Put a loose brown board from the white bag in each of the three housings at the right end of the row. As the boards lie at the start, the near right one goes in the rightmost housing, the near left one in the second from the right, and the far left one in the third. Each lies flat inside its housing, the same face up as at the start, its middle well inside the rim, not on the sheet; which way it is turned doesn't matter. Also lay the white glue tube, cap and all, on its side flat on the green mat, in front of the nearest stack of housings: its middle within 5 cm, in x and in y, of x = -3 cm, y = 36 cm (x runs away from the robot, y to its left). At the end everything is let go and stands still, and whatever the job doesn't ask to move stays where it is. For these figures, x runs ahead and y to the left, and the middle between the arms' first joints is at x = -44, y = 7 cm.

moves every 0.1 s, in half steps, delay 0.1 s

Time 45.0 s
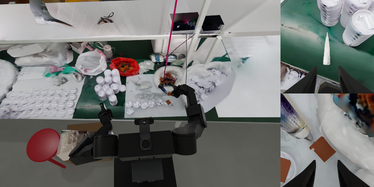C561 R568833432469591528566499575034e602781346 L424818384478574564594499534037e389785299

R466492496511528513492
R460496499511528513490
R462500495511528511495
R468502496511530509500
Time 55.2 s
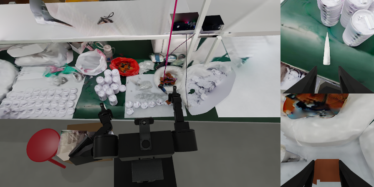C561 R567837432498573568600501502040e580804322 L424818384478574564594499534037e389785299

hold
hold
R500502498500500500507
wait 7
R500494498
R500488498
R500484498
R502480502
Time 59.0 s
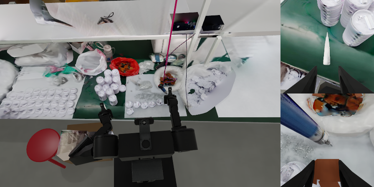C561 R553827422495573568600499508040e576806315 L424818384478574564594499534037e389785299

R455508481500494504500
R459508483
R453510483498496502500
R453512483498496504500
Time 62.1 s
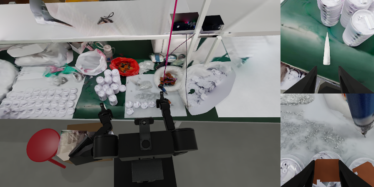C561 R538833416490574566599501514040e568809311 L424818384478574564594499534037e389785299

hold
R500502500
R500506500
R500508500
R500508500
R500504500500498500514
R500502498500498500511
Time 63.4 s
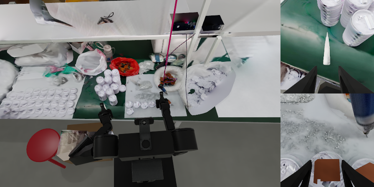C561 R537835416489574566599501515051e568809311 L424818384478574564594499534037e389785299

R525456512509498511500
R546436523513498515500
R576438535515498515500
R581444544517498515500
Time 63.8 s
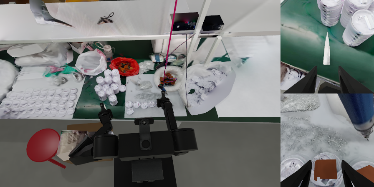C561 R539830417477570567597513520051e572808311 L424818384478574564594499534037e389785299

R566460537514502507500
R561468544512502507495
R558472552511498513495
R567478547508502507500
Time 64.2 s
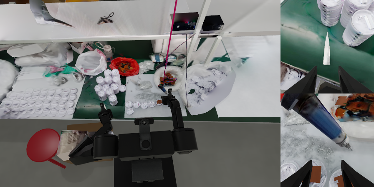C561 R547824422467562571595522524048e579806312 L424818384478574564594499534037e389785299

R568480553508502507500
R554482560511498513500
R554488554508502507500
R552488562506502502494
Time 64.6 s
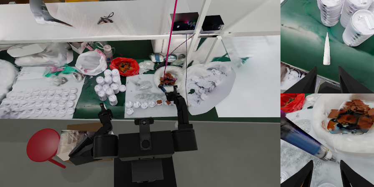C561 R556822431461555574592528527046e585803318 L424818384478574564594499534037e389785299

R533490571508498505494
R531490564506500502500
R520490564506498496500
R503496568506494494500
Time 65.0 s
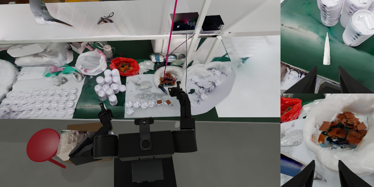C561 R561821442459550576591530529040e587799328 L424818384478574564594499534037e389785299

R502494562504496494500
R501488566505496492500
R493496568507494488500
R496496556503496490500
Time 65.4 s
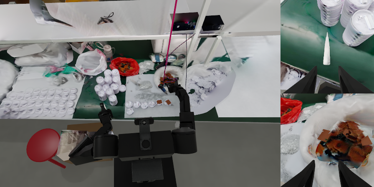C561 R558822453457549576590525535040e587794339 L424818384478574564594499534037e389785299

R486492555503494488500
R476500558505492484500
R476498552503494490500
R471494544503494490500
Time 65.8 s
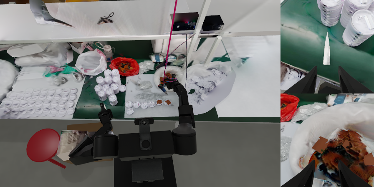C561 R555823464458551575591515540040e586787351 L424818384478574564594499534037e389785299

R468504534503494488500
R466504530501496490500
R470496528501496492500
R476488526502496494500
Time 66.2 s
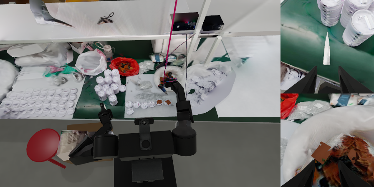C561 R551827467460554574590509542040e583784357 L424818384478574564594499534037e389785299

R484490523500498494500
R485494519501500492500
R483494517501500492500
R479494515500498494500
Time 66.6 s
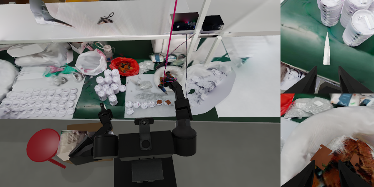C561 R549829469463557573590504543040e581782361 L424818384478574564594499534037e389785299

R481490519501498492500
R487486519502498494500
R489480515
R493482512
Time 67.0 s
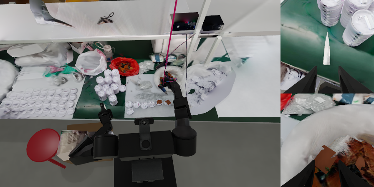C561 R547830470465559573590501543040e579781363 L424818384478574564594499534037e389785299

R495482512
R493482512
R493482512
R493484510
R495490508
R498496504
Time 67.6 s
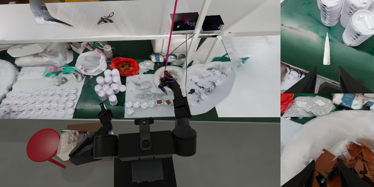C561 R546828472465558573590500544040e579780363 L424818384478574564594499534037e389785299

hold
hold
hold
R496510504496500500478
R491518509494500498478
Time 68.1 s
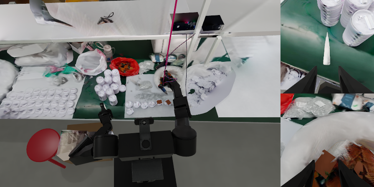C561 R546828472465559573590500543034e579779364 L424818384478574564594499534037e389785299

R491526509494500498489
R496532504
R507530484496494500500
R516522469496488500500
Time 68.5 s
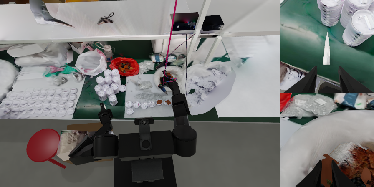C561 R544831474464559572589500545017e576776368 L424818384478574564594499534037e389785299

R527514466498486498500
R541512465500488496500
R545512465500490496500
R543512465498490498500
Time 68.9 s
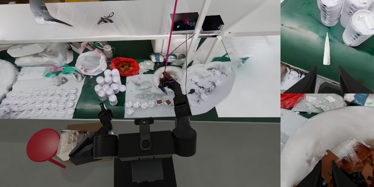C561 R544831469456559567584501555017e579776366 L424818384478574564594499534037e389785299

R541510465498490498500
R543512465500490496500
R547510463500490498500
R549510463498492498500
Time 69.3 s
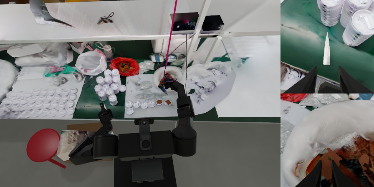C561 R548831463449559562578501563017e585777363 L424818384478574564594499534037e389785299

R556506472498502496500
R558502480500510496500
R555504486500514498500
R557502492500518500500
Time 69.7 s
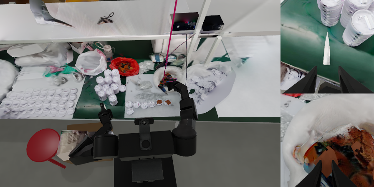C561 R554831461452560563580500561017e589779359 L424818384478574564594499534037e389785299

R561502494500520500500
R561504492502520500500
R540490495500514498500
R522480496498510498500
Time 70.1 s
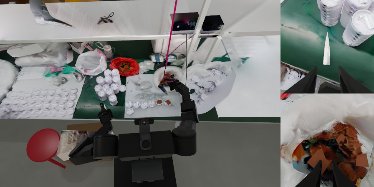C561 R560831461459560568586501552017e590781356 L424818384478574564594499534037e389785299

R512476503500518496533
R505480508498528496533
R485492507496530500520
R472500504496528502500
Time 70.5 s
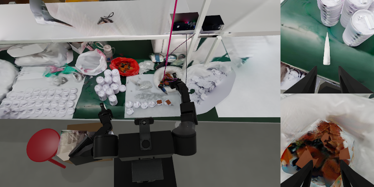C561 R565828464474565572594498535048e589784353 L424818384478574564594499534037e389785299

R482502503496528500500
R496502502496530500500
R498504500494532502500
R492504497494532504500
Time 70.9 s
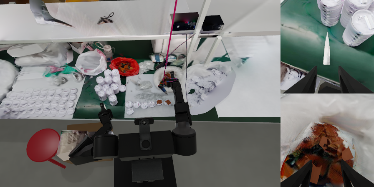C561 R564829465495569572600498509049e578789354 L424818384478574564594499534037e389785299

R488498495496530504500
R488492495498530504500
R492490497500518504500
R494492500
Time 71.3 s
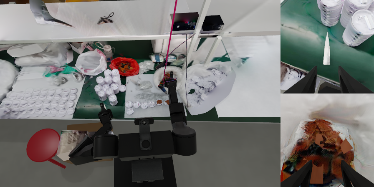C561 R561831464507572569600500490049e571791354 L424818384478574564594499534037e389785299

R506492500
R508492501
R508492501
R508492501
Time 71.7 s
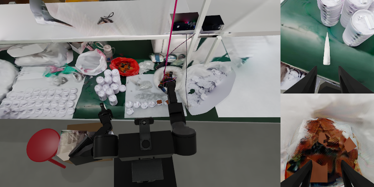C561 R561831464507572569600500490049e570791354 L424818384478574564594499534037e389785299

R506492500
R506496498
R506498498
R504500500
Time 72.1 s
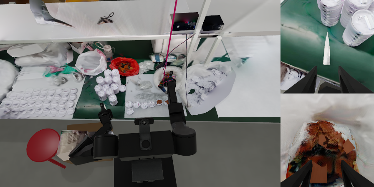C561 R561829465507572570599501490049e570791354 L424818384478574564594499534037e389785299

hold
hold
R502504498
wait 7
R502502498500500500517
R502502496500500500517
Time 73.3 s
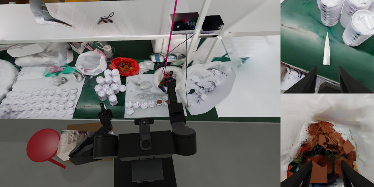C561 R561829465507571570599501490053e570791354 L424818384478574564594499534037e389785299

R502504494498500500522
R502506494498500500513
R502510496500500498507
R502514496
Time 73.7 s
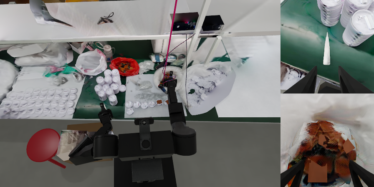C561 R561829464507572569599501490077e570791354 L424818384478574564594499534037e389785299

R500518494
R501520492
R501518492496500500485
R503516492496500500485
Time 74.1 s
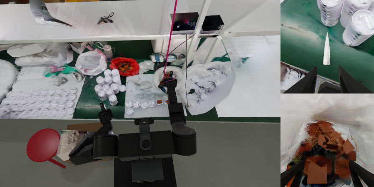C561 R561830465507571570599501490074e570791354 L424818384478574564594499534037e389785299

R503516492496500500477
R505514492498500500486
R507514492498500500484
R509514493496500500492
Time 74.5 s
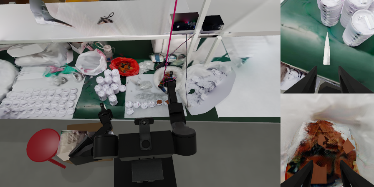C561 R561830465507571570599501490044e570791354 L424818384478574564594499534037e389785299

R509520491
R509526493
R507524492
R507520492
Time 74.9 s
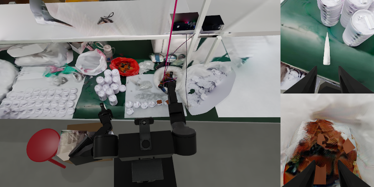C561 R562831464507571570599500490038e570791354 L424818384478574564594499534037e389785299

R504514494
R504514494
R505514492
R505512492
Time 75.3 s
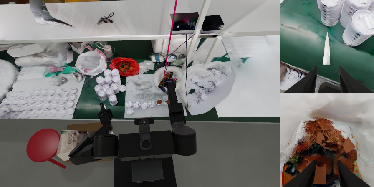C561 R562832464507572570599501490038e570791354 L424818384478574564594499534037e389785299

R504512494
R504512494
R504510494
R504510494
R504510494
